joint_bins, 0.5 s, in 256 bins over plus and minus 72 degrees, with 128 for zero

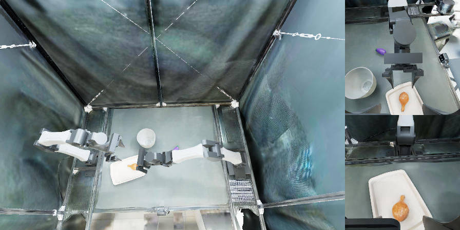R joints 0 136 105 4 7 3, -32 154 100, 5 89 -46, 100 -5 0, 73. L joints 0 63 81 -59 1 0, -23 225 281, -7 -75 -66, -100 9 1, 74. Camera -318 -75 1269, 48 2 -88, 2 -100 -1

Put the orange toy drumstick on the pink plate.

128 128 129 128 128 128 255 128 128 128 128 128 128 253
